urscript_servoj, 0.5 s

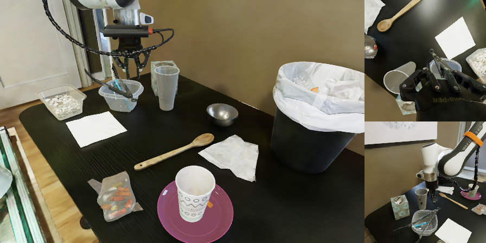R joints 6 20 17 -125 -17 140 -15, 501 210 173, -2 -9 -100, -78 62 -4, 34. Camera 119 -489 498, 56 61 -56, 76 -65 5
servoj([0.1134, 0.3548, 0.3053, -2.1802, -0.2885, 2.4363, -0.2697])
rq_move(156)

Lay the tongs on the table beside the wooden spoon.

servoj([0.1903, 0.5020, 0.3528, -1.9903, -0.3530, 2.3473, -0.4078])
rq_move(157)
